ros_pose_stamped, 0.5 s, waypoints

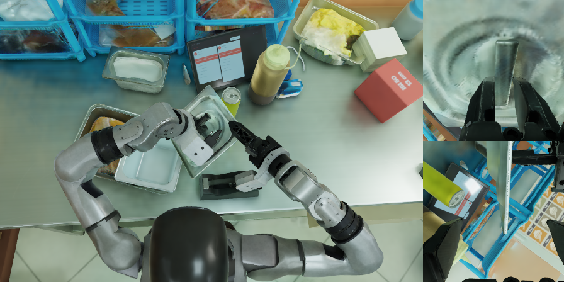R 247 -105 248, 77 52 -38, 0 58 81, 80. L 273 -21 184, 21 -46 -86, -48 72 -50, 16. Camera -5 5 862, 35 -7 -93, -1 -100 7
right_pose: {position: {x: 0.2469, y: -0.1049, z: 0.2482}, orientation: {x: 0.193, y: 0.807, z: 0.413, w: 0.376}}
right_gripper: {position: 0.0801}
left_pose: {position: {x: 0.2733, y: -0.0208, z: 0.1843}, orientation: {x: -0.273, y: 0.925, z: -0.260, w: 0.038}}
left_gripper: {position: 0.0156}

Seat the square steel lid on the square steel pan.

right_pose: {position: {x: 0.2266, y: -0.1246, z: 0.2582}, orientation: {x: 0.194, y: 0.808, z: 0.414, w: 0.371}}
right_gripper: {position: 0.0812}
left_pose: {position: {x: 0.2642, y: 0.0394, z: 0.1543}, orientation: {x: -0.053, y: 0.982, z: -0.126, w: 0.128}}
left_gripper: {position: 0.0000}
